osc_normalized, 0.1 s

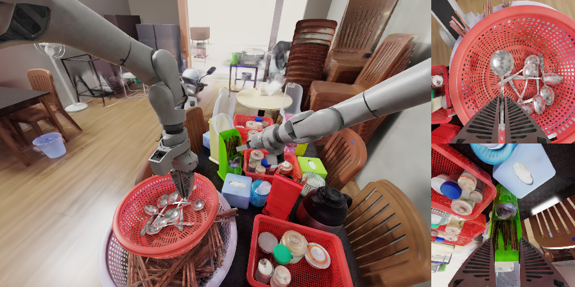R 695 -101 266, 63 38 -68, -50 86 1, 53. L 433 129 255, -14 -6 -99, 41 91 -12, 8. Base. Camera 53 25 746, 81 1 -58, 1 -100 1

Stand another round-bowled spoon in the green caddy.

[-0.017, -0.019, -0.006, 0.000, 0.037, -0.027, -0.09, -0.017, -0.015, 0.016, -0.013, 0.015, 0.056, 1.00, 0.000, 0.000, 0.000]
